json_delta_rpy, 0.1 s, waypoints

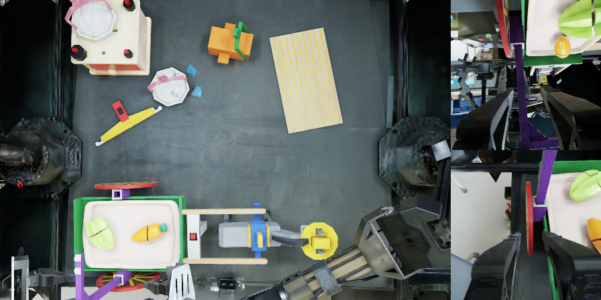R -279 166 155, -2 81 -58, 100 3 0, 23. L -255 294 201, 2 -82 -57, 100 3 0, 30. Camera -3 0 852, 3 1 -100, 0 -100 -1

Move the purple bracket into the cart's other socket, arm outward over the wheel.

{"right": {"position": {"x": 0.5, "y": -0.9, "z": -1.0}, "rotation": {"roll": -0.1, "pitch": 0.0, "yaw": 0.1}, "grip": 0.40}, "left": {"position": {"x": -7.5, "y": -2.0, "z": 3.7}, "rotation": {"roll": -0.4, "pitch": 0.6, "yaw": -0.4}}}
